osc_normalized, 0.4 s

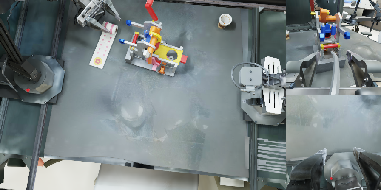R -32 -283 253, -1 30 -95, 100 -1 -2, 48. L 210 168 145, -51 -83 -21, -86 51 7, 56. Camera -196 22 919, 19 1 -98, 9 -100 1

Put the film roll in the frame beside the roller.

[-0.004, -0.004, -0.001, -0.002, -0.004, 0.003, -0.66, 0.033, 0.025, -0.005, -0.095, -0.379, -0.213, -0.90]
